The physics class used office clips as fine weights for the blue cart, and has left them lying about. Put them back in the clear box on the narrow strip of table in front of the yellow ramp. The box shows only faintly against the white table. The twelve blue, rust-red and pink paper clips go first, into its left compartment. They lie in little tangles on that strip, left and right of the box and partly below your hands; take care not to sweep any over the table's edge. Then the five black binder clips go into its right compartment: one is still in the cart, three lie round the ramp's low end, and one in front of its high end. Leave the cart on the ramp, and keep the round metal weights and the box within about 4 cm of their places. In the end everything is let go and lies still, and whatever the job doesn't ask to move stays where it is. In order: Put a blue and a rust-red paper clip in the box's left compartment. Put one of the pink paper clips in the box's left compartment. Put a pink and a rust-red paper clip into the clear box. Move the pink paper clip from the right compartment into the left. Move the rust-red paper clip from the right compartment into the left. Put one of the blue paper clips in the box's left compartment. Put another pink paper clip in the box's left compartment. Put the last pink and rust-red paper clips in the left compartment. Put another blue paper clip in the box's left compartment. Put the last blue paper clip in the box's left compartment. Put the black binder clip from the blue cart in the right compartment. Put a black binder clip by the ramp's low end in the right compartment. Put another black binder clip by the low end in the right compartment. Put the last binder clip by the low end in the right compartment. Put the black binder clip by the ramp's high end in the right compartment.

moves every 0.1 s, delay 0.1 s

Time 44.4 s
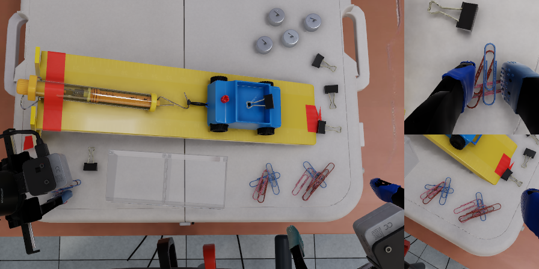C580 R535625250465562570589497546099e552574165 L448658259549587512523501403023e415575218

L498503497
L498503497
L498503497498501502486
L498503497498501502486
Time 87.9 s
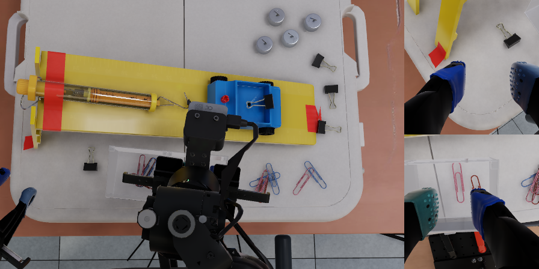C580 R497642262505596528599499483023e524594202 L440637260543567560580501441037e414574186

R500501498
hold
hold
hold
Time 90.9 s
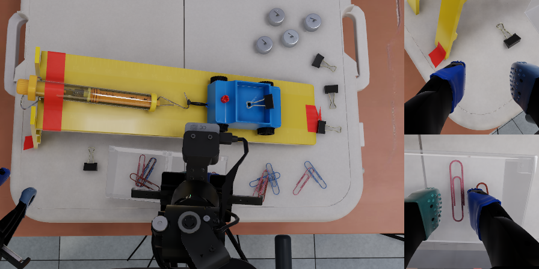C580 R497658261503594533600500492019e522594200 L440637260543567560580501441037e414574186

R500504499
R501506498
R502505497e505500503
R502504496e505500502
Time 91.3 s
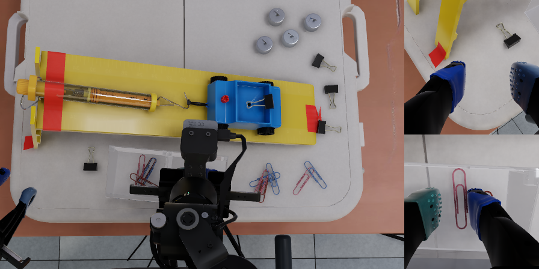C580 R496658262503593535600501491019e522594201 L440637260543567560580501441037e414574186

R503504495
R503504495
R503504495
R503504496
R503504496
R503504496
R503504496498498499500
R503504497498497498500
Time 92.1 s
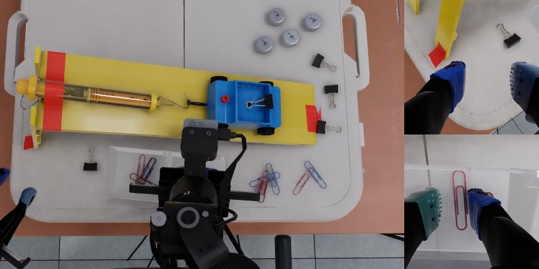C580 R496658262502593536600501491019e522594201 L440637260543567560580501441037e414574186

R504504497498498498490
R504504496498499498490
R503504495498500499495
R503504495
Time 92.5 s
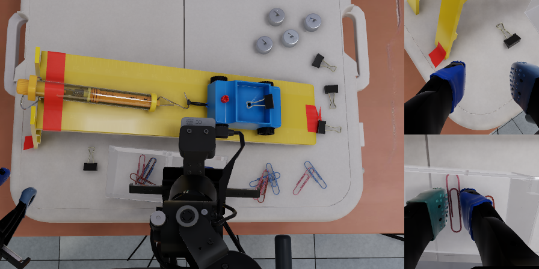C580 R496658263502593536600500494009e523594202 L440637260543567560580501441037e414574186

R503504495
R503504495
R503504495
R503504495
R503504495
R503504495
R503504495
R503504495
R503504495
R503504495
R503501496
R502498497
R502493498
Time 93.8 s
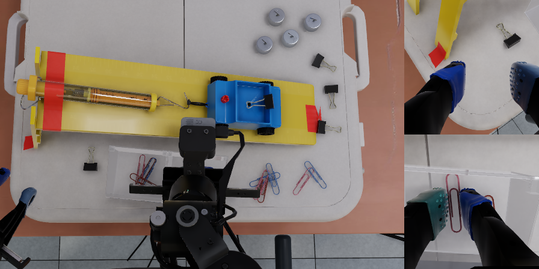C580 R496658262503594535600499494009e523594202 L440637260543567560580501441037e414574186

R501489500
R500482502
R499478502
R499485503
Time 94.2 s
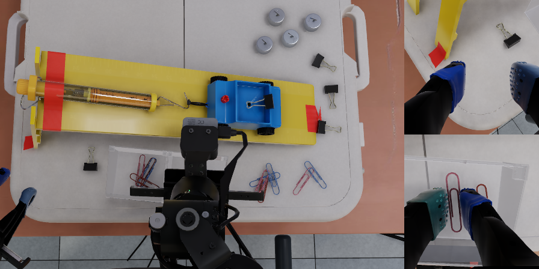C580 R497655261504595532600498494009e524594201 L440637260543567560580501441037e414574186

R499494503
R499498501
R499498501
R499498501
R499498501
R499498502
R499498501
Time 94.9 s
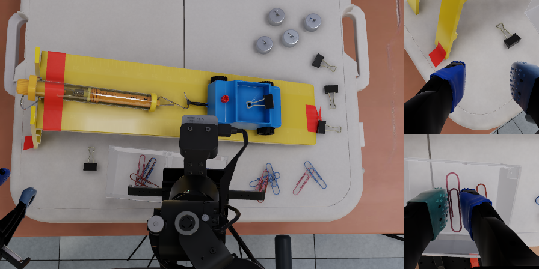C580 R497652261503595532600499494009e525594201 L440637260543567560580501441037e414574186

hold
hold
hold
hold
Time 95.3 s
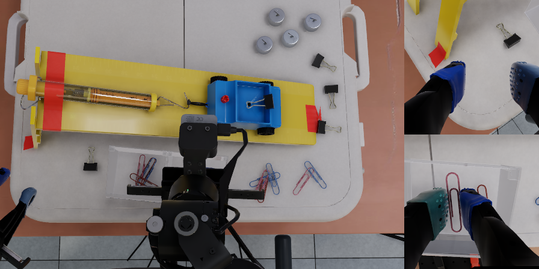C580 R497651262503594533600499494009e525594201 L440637260543567560580501441037e414574186

R496478501501495500500
R492457501501491501500
R479464505503486502500
R469480508504483501500
R477492504501489500500
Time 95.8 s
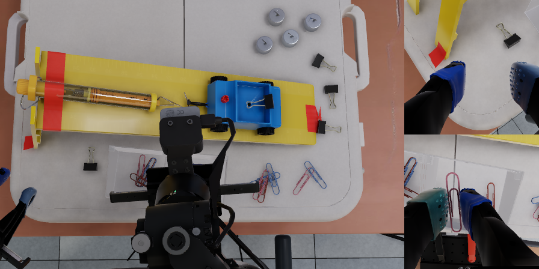C580 R492640262498594535600499508009e527594203 L440637260543567560580501441037e414574186

R475497504501490501500
R469501504501487501500
R467501503501487501500
R477510504501492501500
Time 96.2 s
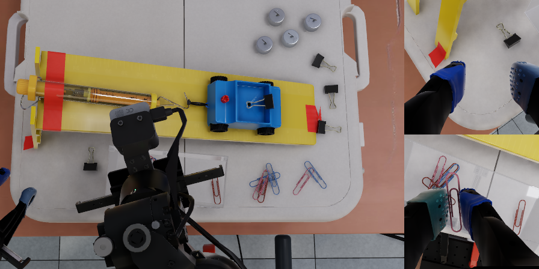C580 R481639263491593535597500525009e523594207 L440637260543567560580501441037e414574186

R485518503500495500500
R491520500499496499500
R494515500e501499509
R498513500e504499509
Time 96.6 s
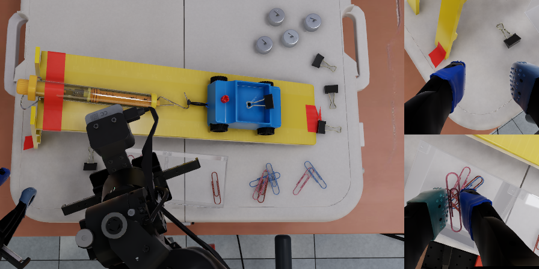C580 R474645264488593534595501532009e520593209 L440637260543567560580501441037e414574186

R503511503
R503510502
R501509501
R500508501
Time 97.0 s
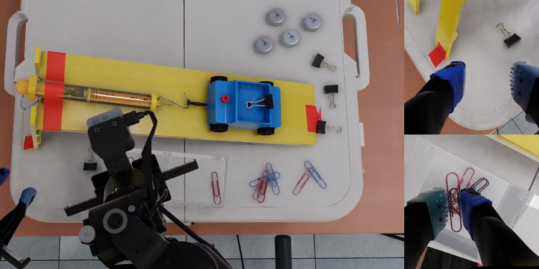C580 R475649264488593535595500532009e520593211 L440637260543567560580501441037e414574186

R499507501
R499507501e502499507
R499505501e504499507
R501501503
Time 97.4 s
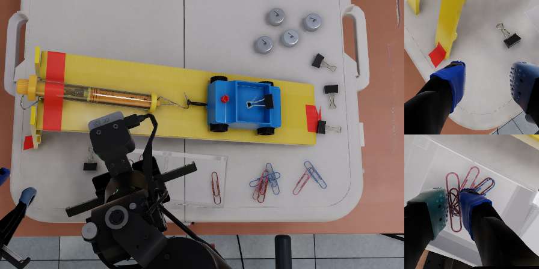C580 R474652263487593534595501532009e520592212 L440637260543567560580501441037e414574186

R502500502
R502500501
hold
hold
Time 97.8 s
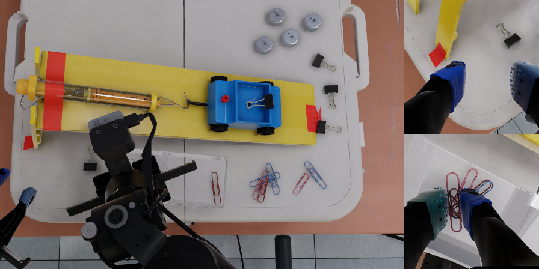C580 R474652264488593535594500533009e520592213 L440637260543567560580501441037e414574186

hold
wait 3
R500500500500500500508
R500500500500500500508
R500500500500500500505
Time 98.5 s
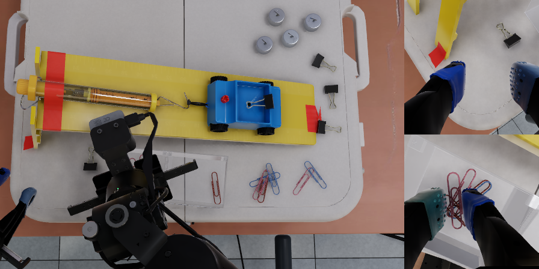C580 R474652264488593535595500533013e521592213 L440637260543567560580501441037e414574186

hold
hold
hold
R501485498498492499500
R502469496496484498500
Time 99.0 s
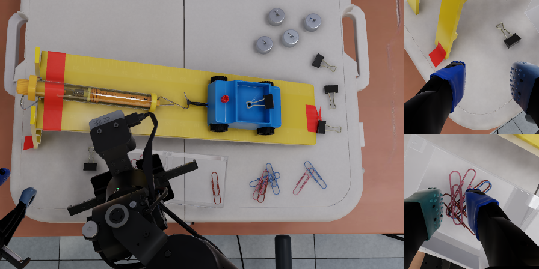C580 R475652263488594533594500534016e521592213 L440637260543567560580501441037e414574186

R505467501497482498500
R509474502497482497500
R511486500497482494500
R510492501498483493500
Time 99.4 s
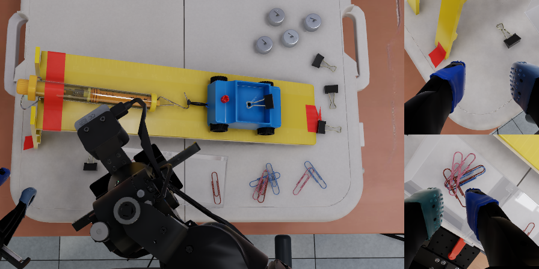C580 R477642261485596522583500556016e528591218 L440637260543567560580501441037e414574186

R510496500497483492496e509491520
R511497501497483492500e509491520
R514497503497482492495
R514499501496483492500
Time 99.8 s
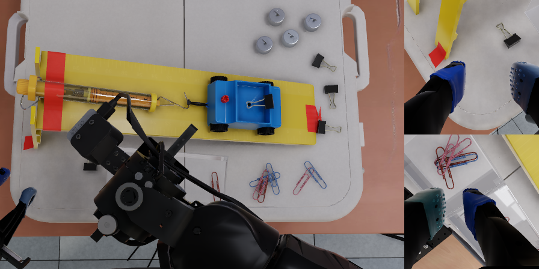C580 R481640260490598514566496575012e531588224 L440637260543567560580501441037e414574186

R514500501497484491500
R514500500496483492500
R514500500496483492500
R515500501497484491500
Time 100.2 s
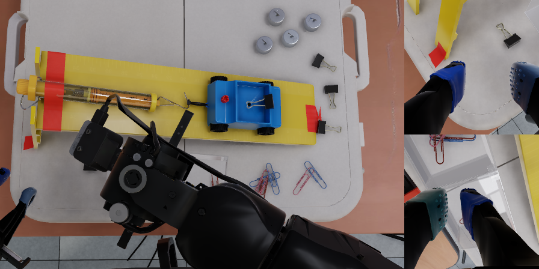C580 R486640260498600506544495590010e533586228 L440637260543567560580501441037e414574186

R514500500496483492500e503491512
R513500500496483492500e503492512
R515501502497483491500
R512502501496483491500
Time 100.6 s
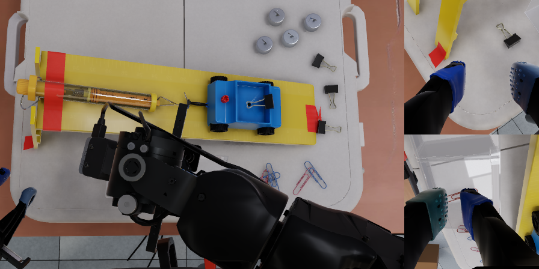C580 R491640259508600501520497598010e534583232 L440637260543567560580501441037e414574186

R513507500497486492491
R513511500498489493491
R511517499499493495500
R508519499500497496500
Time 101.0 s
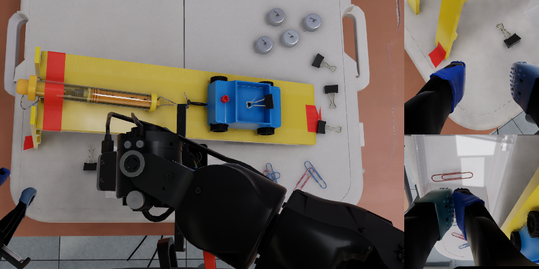C580 R497643259519598500502500600000e534582233 L440637260543567560580501441037e414574186

R505517498499498497500
R501511497
R501509497500499499500
R501509498500498499500e494506493
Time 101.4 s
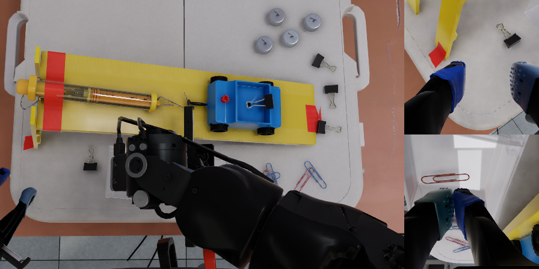C580 R500649260522597501500499600000e532583233 L440637260543567560580501441037e414574186

R502510497e494506492
R500509495498500499500
R500508496
R499508497
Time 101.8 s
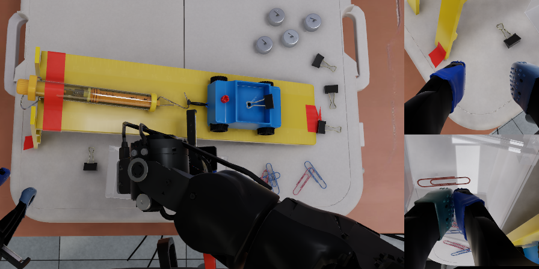C580 R501652259525597501499499600000e531584231 L440637260543567560580501441037e414574186

R500508498500499499500
R500505497
R498502497
R498501498
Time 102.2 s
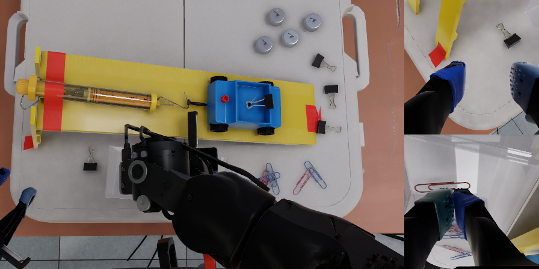C580 R502654259526597501499499600000e530584231 L440637260543567560580501441037e414574186

R498501498
R498501498
R498501498
R498501499
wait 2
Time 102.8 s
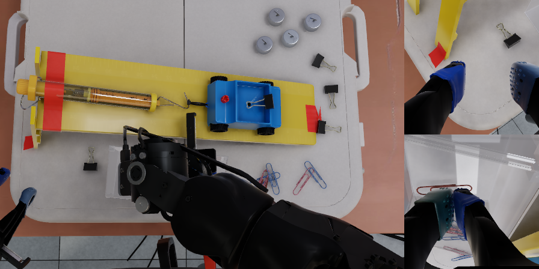C580 R501654259526597501498499600000e530584231 L440637260543567560580501441037e414574186

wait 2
R503503499
R505505498
R506506498
R507506499
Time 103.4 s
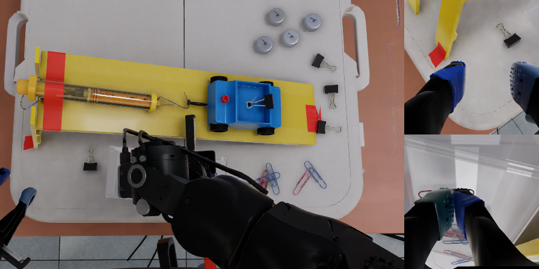C580 R501655258525597501498499600000e530585231 L440637260543567560580501441037e414574186

R506506500
R505506500
R504505500e498503495
R502504500e497504494
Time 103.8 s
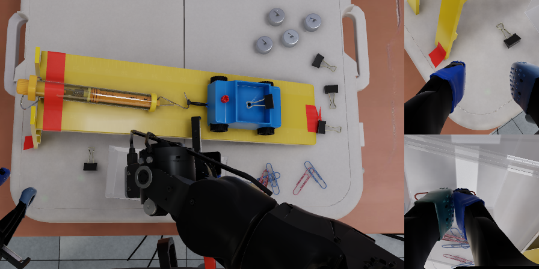C580 R503658259526597502497499600000e530585230 L440637260543567560580501441037e414574186

R500503498
R501503497
R501503497
R500503497
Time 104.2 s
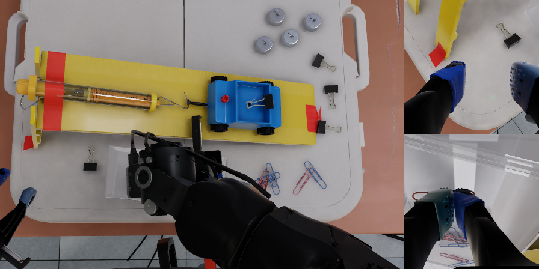C580 R503658259527596502496499600000e529586229 L440637260543567560580501441037e414574186

R500503497
R501503497
R501503497
R500503497
R499502498
R498501498
R496501499499501502500
R493502500499502503500
R491502500499502504500
R489502500499502505500
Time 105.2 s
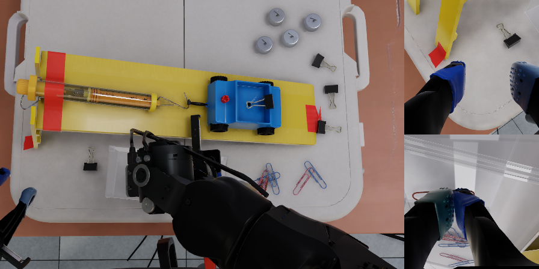C580 R503658259527596502497499600000e528585229 L440637260543567560580501441037e414574186

R491502499499502504500
R493502498499501504500
R495502497499501503500
R495502497499501503500
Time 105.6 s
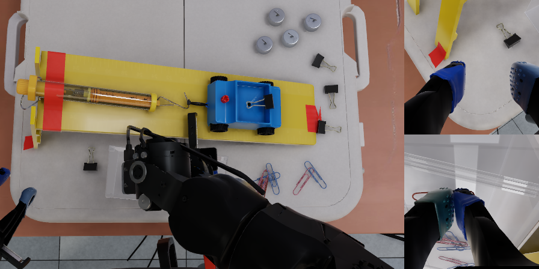C580 R502658260526597502498499600000e527585230 L440637260543567560580501441037e414574186

R495501498499501503500
R495501497499501503500
R495502497499501503500
R496502497499501503500
R493502498499502505500
R490502498499502507500
R488502498499502509500
R487502498499502509500
R489502498498502508500
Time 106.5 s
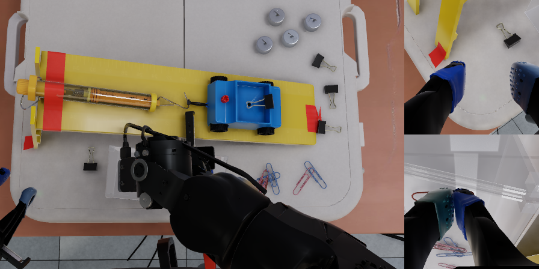C580 R499658260520598502499499600000e528585230 L440637260543567560580501441037e414574186

R489502498498502508500
R493501498499502505500
R496501497499501503500
R499496497
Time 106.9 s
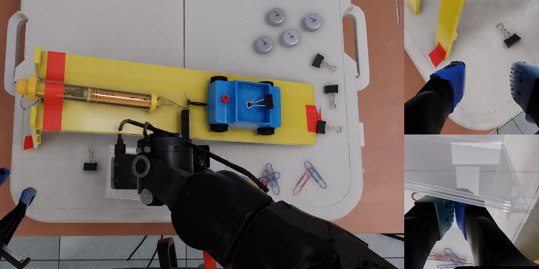C580 R497658261514599501500499600000e528585230 L440637260543567560580501441037e414574186

R501491498
R503487500501508503500
R502486502502516506500
R501487501501519507500
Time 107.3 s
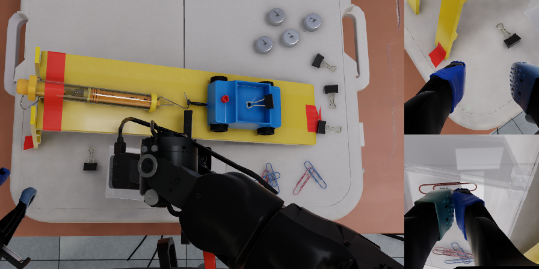C580 R496654260509600500507499600000e531586229 L440637260543567560580501441037e414574186

R501487500501518507500
R500488500502518508500
R501490500502518508500e515501494
R502494500502519506514e512501493
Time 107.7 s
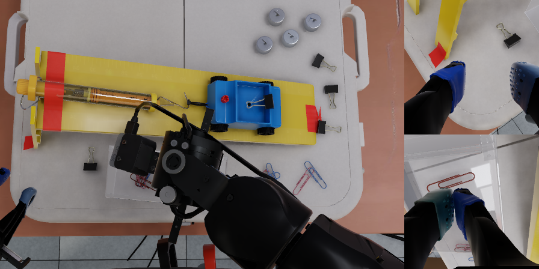C580 R495650260499600501533500594000e536587226 L440637260543567560580501441037e414574186

R503497501504519503505
R500498500504519504500
R500498499504518504500
R501498500504518504505
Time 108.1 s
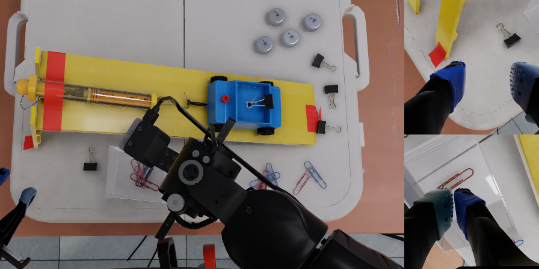C580 R496648260494600507557498582001e539588222 L440637260543567560580501441037e414574186

R501499500504519504505
R501500500504519504505
R501500499504519504505
R502500499504519504505
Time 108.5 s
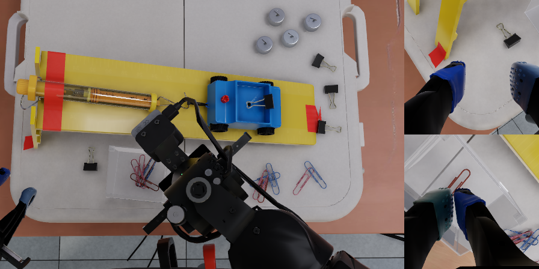C580 R495648260492598515577497564002e539590217 L440637260543567560580501441037e414574186

R501500500504518504505
R501501500504518504505
R500501500504519505505
R499502499503519504505
